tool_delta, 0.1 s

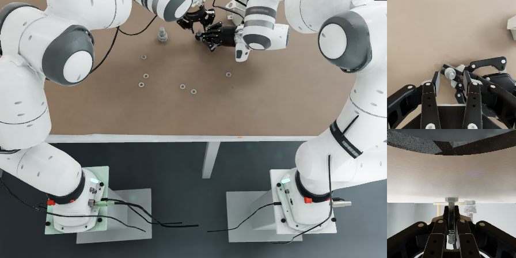R 37 960 778, -85 41 33, -36 1 -93, 10. L 35 917 776, 17 97 15, 98 -18 7, 42. Camera 985, 1 93 37, 100 -2 0

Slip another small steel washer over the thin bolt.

R505503502499502500490 L500494465501498500501
